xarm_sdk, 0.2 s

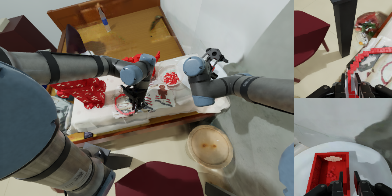R 633 -118 86, 60 -36 -72, -56 -83 -6, 23. L 332 255 20, -52 23 -82, 42 91 0, 22. Camera 121 27 654, 42 25 -88, 27 -95 -14
right.set_servo_cartesian([632.6, -117.7, 86.0, -175.6, -43.8, -37.2])
right.set_gripper_position(228)
left.set_servo_cartesian([331.6, 255.4, 20.3, -179.7, -34.6, 155.1])
left.set_gripper_position(210)

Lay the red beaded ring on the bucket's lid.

right.set_servo_cartesian([632.6, -117.7, 86.0, -175.7, -43.8, -37.1])
right.set_gripper_position(232)
left.set_servo_cartesian([330.7, 255.2, 18.8, -179.7, -34.6, 155.1])
left.set_gripper_position(2)
